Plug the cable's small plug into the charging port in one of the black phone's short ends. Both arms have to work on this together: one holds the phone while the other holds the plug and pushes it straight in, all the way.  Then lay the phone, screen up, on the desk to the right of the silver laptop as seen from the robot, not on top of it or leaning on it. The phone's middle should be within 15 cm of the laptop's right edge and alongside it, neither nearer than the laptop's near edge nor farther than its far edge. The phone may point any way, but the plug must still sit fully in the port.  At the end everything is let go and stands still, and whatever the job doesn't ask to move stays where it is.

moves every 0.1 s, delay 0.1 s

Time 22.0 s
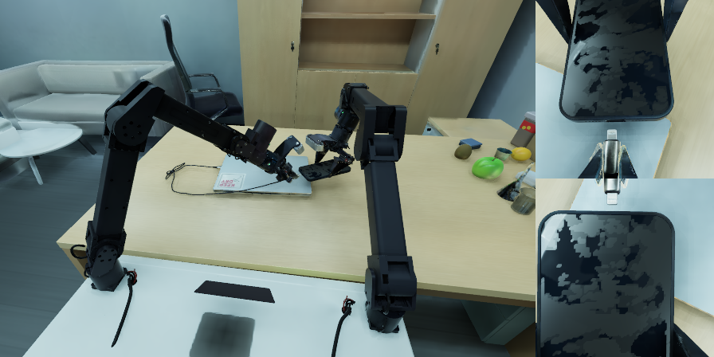C536 R543615419463591483463502593081 L520614411572563528537499407010

R501502503
R500502503
R500501503
R500501503
R500501503
R500501503
R500501503
R500501503
R500501503
R500500503
R500501503 L500500499
R500501502 L501500499
R500500502 L502500499
R500500503 L502500499
R500500503 L502500499
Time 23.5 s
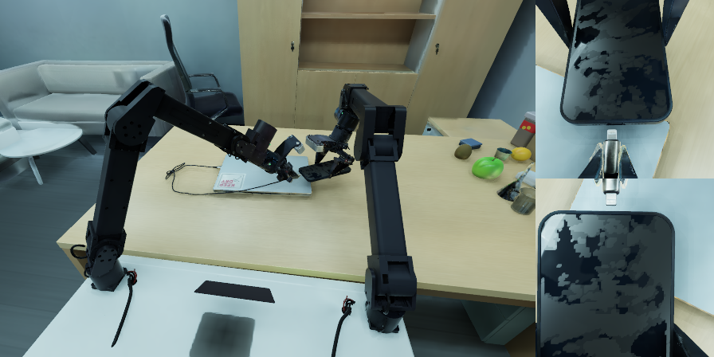C536 R543615419463591483463502593081 L521614411573563528537499407010

R500500503
R500500503 L501501500
R501499504
R500499504
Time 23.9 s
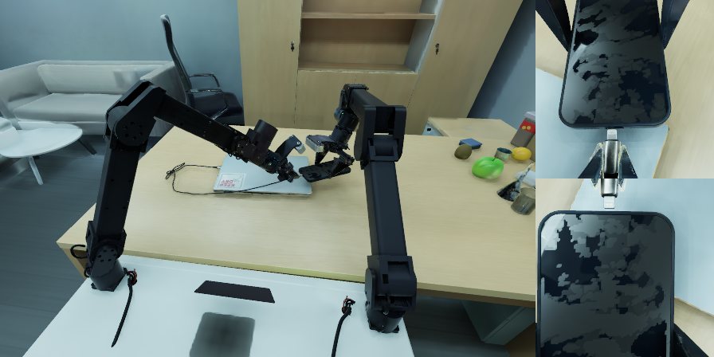C536 R543616419463591483463503593081 L521614411573563528537498407010

R500499503
R500499502
hold
hold
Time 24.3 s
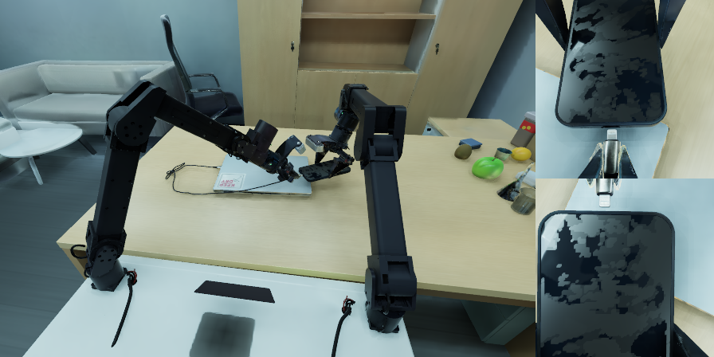C536 R543616420463592484463502593081 L521614411573563528537499407010

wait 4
L500501501
L500501502
L500501501
L500501501
hold
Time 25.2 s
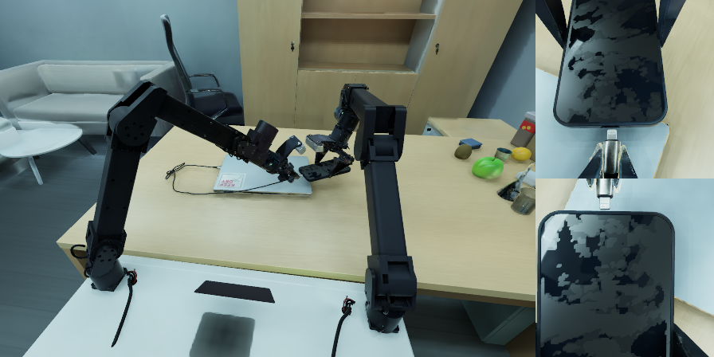C536 R543615420463592484463501593081 L522615411572563528537499407010

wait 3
L500499501
hold
L501499501
L502499501
L503499501
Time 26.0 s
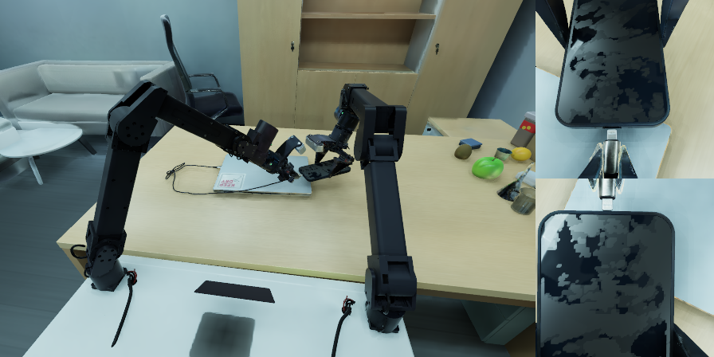C536 R543615420463592484463501593081 L522615412572563528537499407010

L503500501
L504500501
L504500501
L505500501
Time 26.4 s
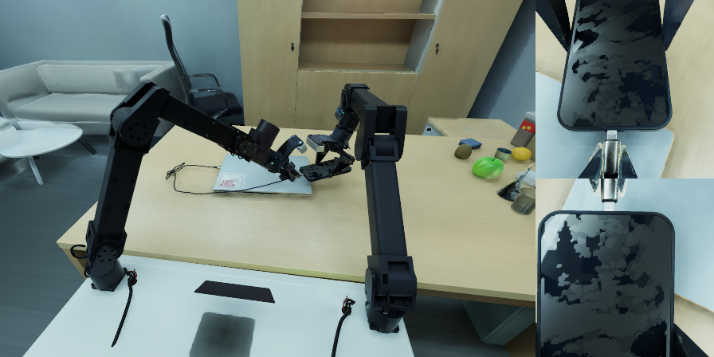C536 R544615420464592485463501593081 L523615412572563528537499407010

L506499500
R498499499 L505498500
R497499499 L505497501
R497499499 L504497501
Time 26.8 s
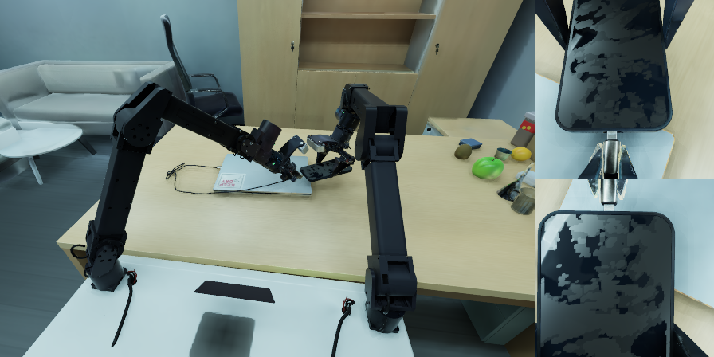C536 R545616420465592485463501593081 L524615413572564527537498407010

R497499498 L503497500
R496499498 L503497500
R497499498 L503497500
R497499498 L503497500
R497499499 L503497500
R497499499 L502497501
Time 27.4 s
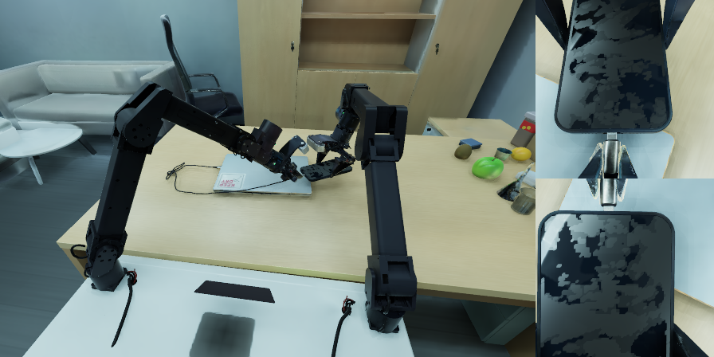C536 R545615420465592485463501593081 L524615413572564528537498407010

R497499499 L502497501
R497500498 L502498500
R497500498 L502498500
R497500498
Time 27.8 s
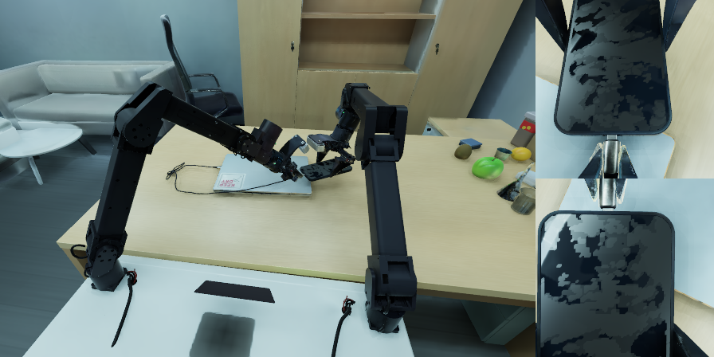C536 R544615420464592485463500593081 L524615413572563528537499407010

R499501499
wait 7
L500500499500500500514
L500500499500500500509
L499500499500500500520
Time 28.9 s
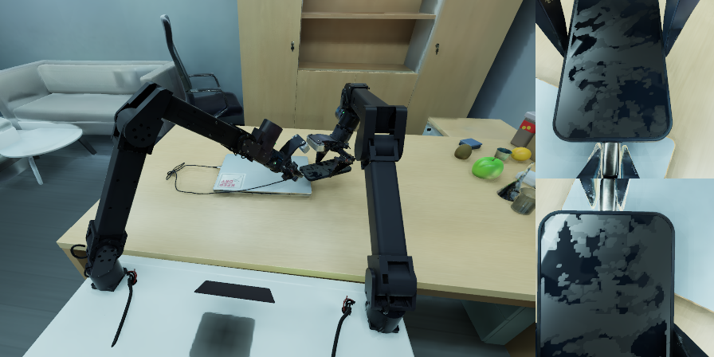C536 R544615420463592485463501593081 L525615413572563528537499407015

R502500500 L498500499500500500514
R502500500 L496497498500500500509
R502501501 L493494497
R508501499500499499490 L487486495
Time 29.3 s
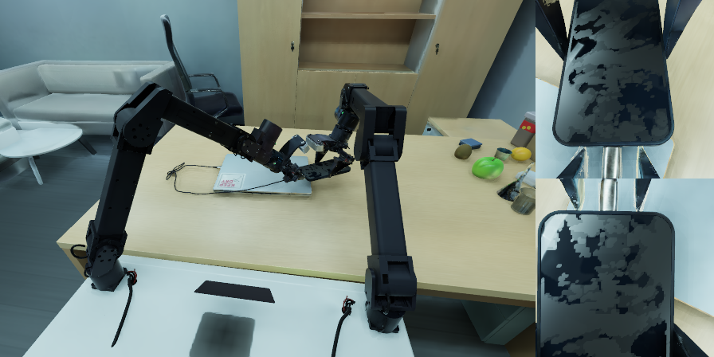C536 R543615419462591484463501593081 L524614412572563528537499407031

R514502497500497499490 L481480494
R526505492500493497490 L473479493
R535506487499490497490 L466482493499498504500
R534504488499492496490 L471491495499498505500
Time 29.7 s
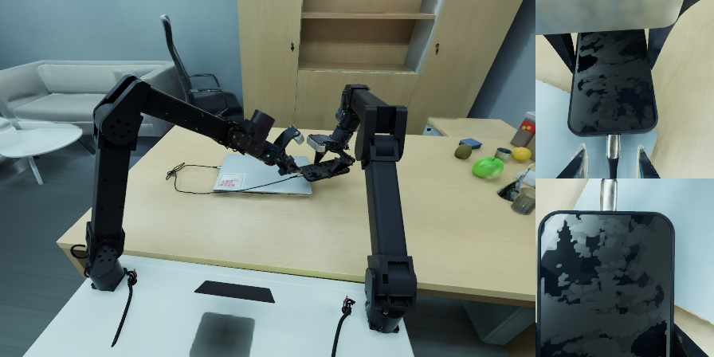C536 R544616418459590482458499591081 L520604409575560528536498407032

R536503487500490495490 L471490494499498504500
R538505485499489495490 L468491492498498504500
R532505487498491495490 L474494496499498504500
R531509488498493495490 L480498498499499504500
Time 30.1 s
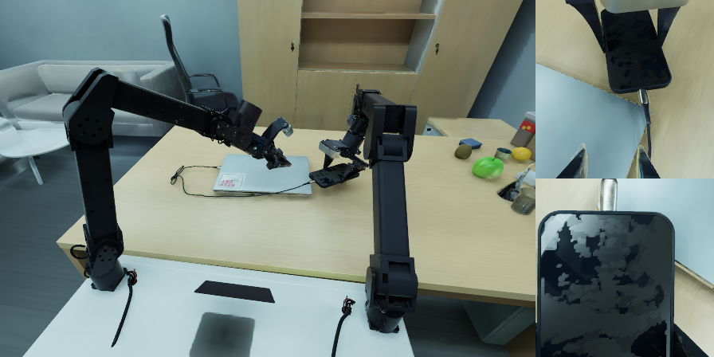C536 R552618415460589479450498587081 L512597406575560528536498407032

R528511488498494495490 L482503497498499505500
R524511489498495495490 L484504498498498505500
R520513493499496494490 L488505501499498504500
R518515496500497494490 L490509501499498504500
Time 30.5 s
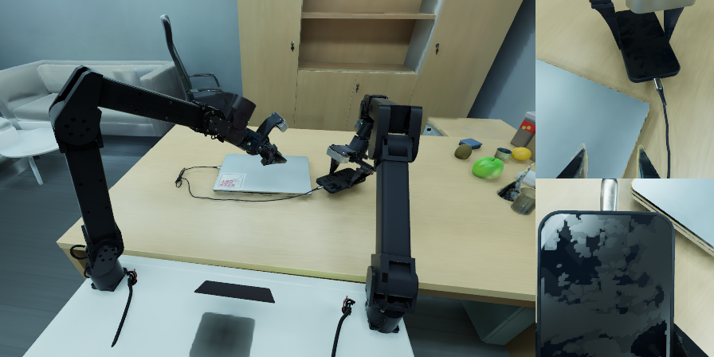C536 R557621412460588476446499584081 L509594405575560528536498407032

R519516499501498493490 L490509502499498504500
R519512504503498493490 L491507502499498504500
R518512507505498493490 L492506502499498504500
R517513506504498493490 L493506502500498503500
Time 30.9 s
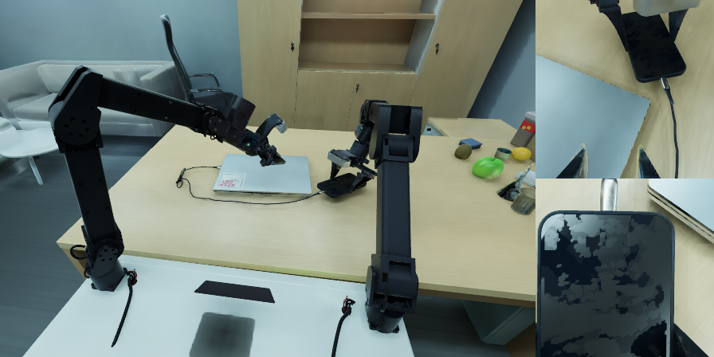C536 R557624410460587473445501584081 L508595405574561527536498407032

R517514506504498493490 L496503502
R517512506504498493490 L498501502
R517513506504498493490 L499501501
R517513506504499493490
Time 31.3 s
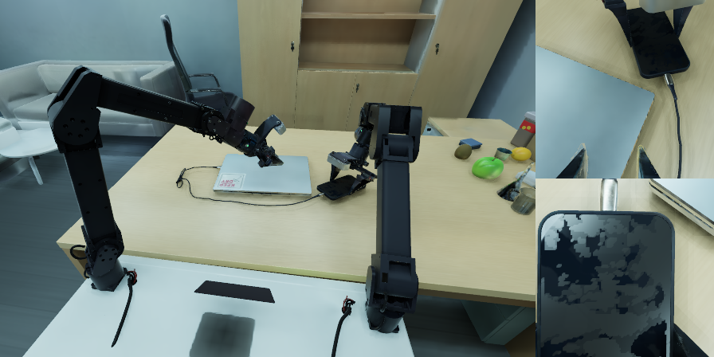C536 R557626410460587473445501584081 L506596406572563528537499407032

R517512506504499493490
R516510506504499493490
R517509506504498493490
R517508506504498493490
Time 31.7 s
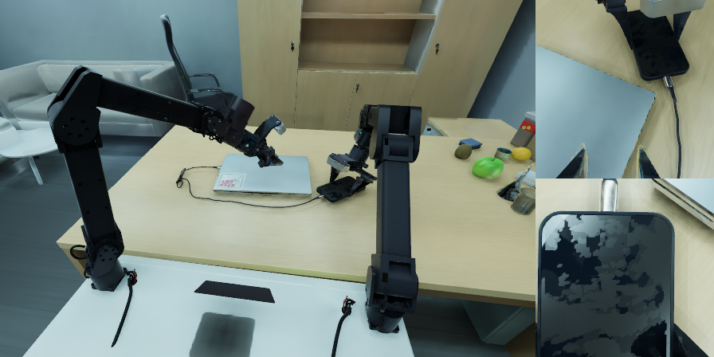C536 R557628409460588473445501584081 L506596406572563529537499407032

R517508506504498493514
R517508506504499493508
R517508506504499493507
R514505505503499494500
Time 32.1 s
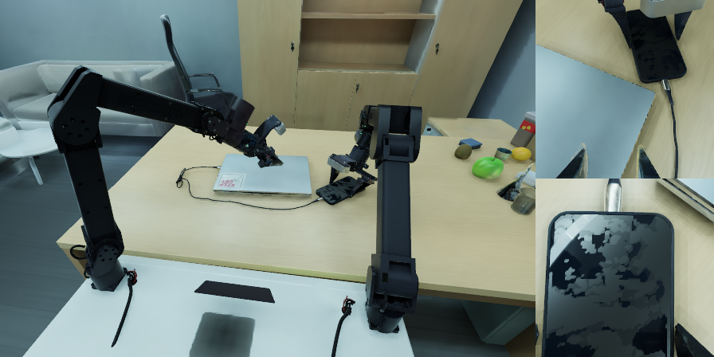C536 R559629410461588474445501584087 L506597406572563529537499407032

R508503504502499496500
R505501502501499497500
R504501501
R503501501
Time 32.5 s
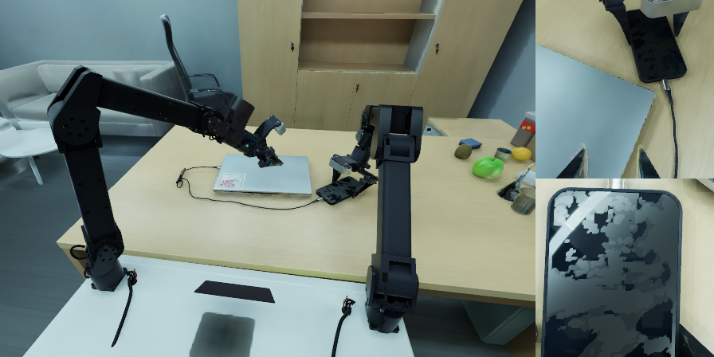C536 R561629411464590475445501583087 L506597406572563529537499407032

R502501501
R502501501
hold
hold
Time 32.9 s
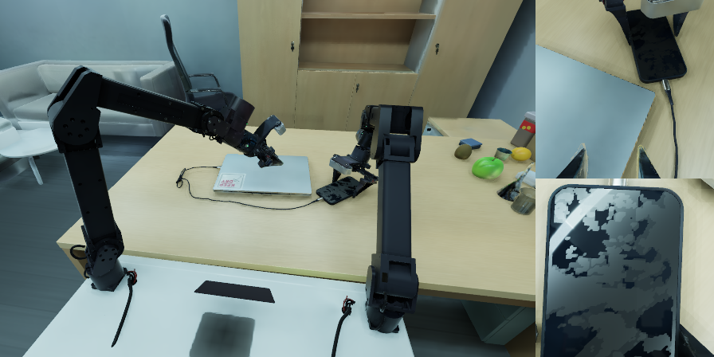C536 R561629411465590476444501583087 L506597406572563529537499407032

hold
hold
R500500501
R499499501
R498496500
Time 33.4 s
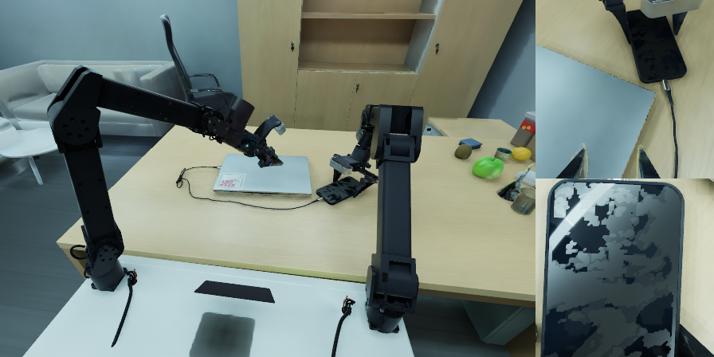C536 R562629411466591476444501583087 L506597406572563529537499407032

R496494500
R496489499
R496487498
R496481497499500501500
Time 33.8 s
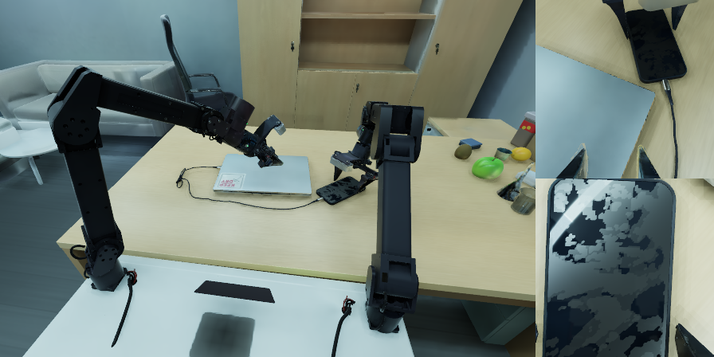C536 R562626413467592478444500583087 L506597406572563529537499407032

R497477497500500499500
R498472497501500498500
R499468499502500497500
R497474498501500498500
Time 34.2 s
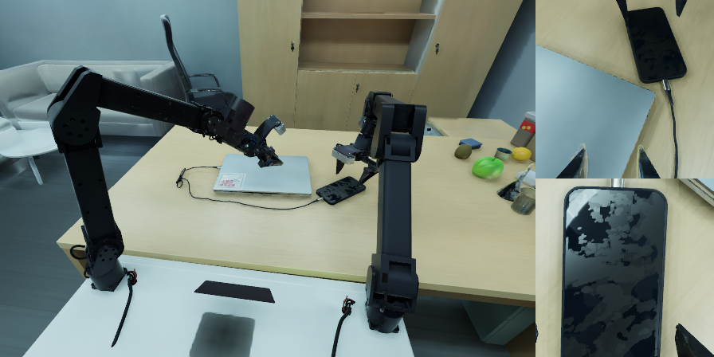C536 R563619413470593480445501583087 L506597406572563529537499407032

R496482497502500498500
R496490498
R496495497
R495497497
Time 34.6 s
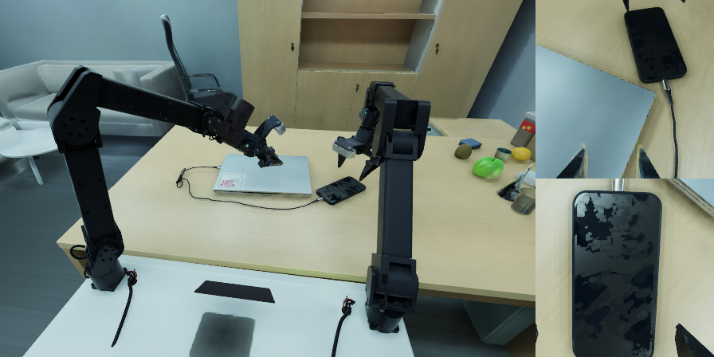C536 R564614413474595483445500583087 L506597406572563529537499407032

R495497498
R495497498
R495497498
R496497498
R497497499
R498498499
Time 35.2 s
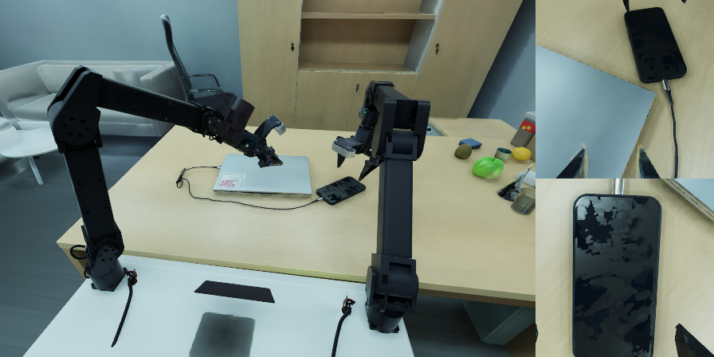C536 R563613413473595482445500583087 L506597406572563529537499407032

R498499498
R499500498
R499500498
R499500498
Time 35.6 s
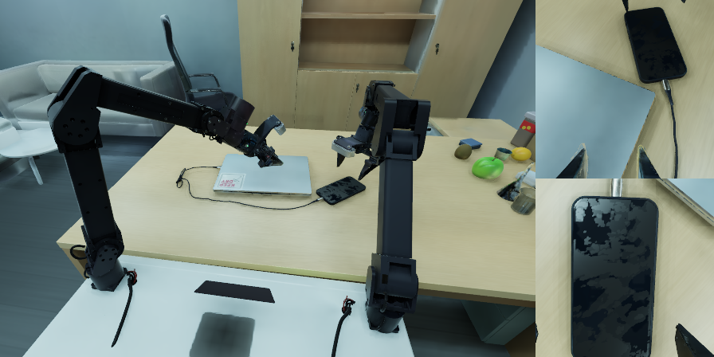C536 R563613413473595483445499583087 L506597406572563529537499407032

R499500498
R500500498
R500500498
R500500498
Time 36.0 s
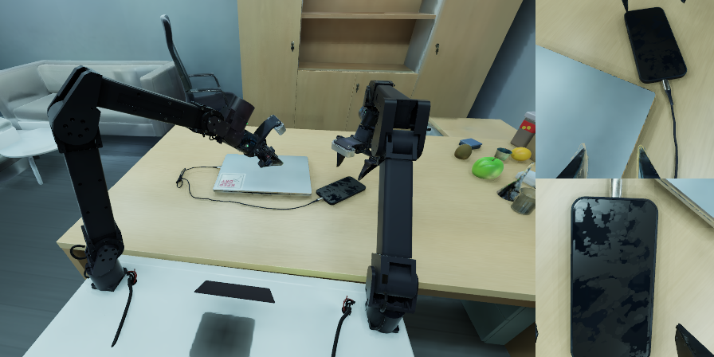C536 R563613413473595483445499583087 L506597406572563529537499407032

R500500498
R500500497
R500500497
R500500498
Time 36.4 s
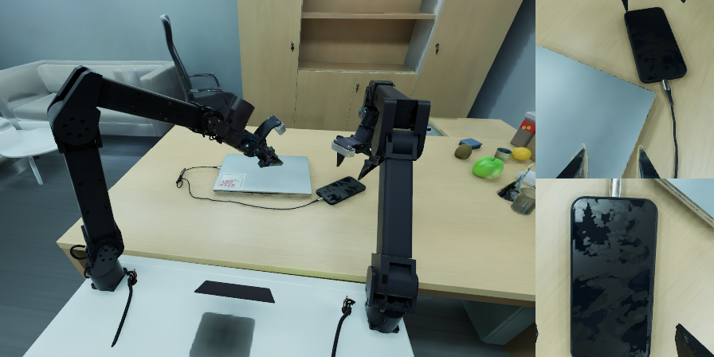C536 R563613413473595483445499583087 L506597406572563529537499407032

R500500498
R500500498
R500500498
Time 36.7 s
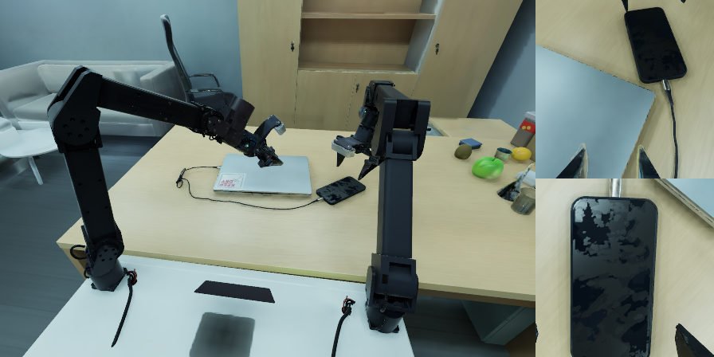C536 R563613413473595483445499583087 L506597406572563529537499407032

R500500498
R499500498
R499500498
R500500498
done
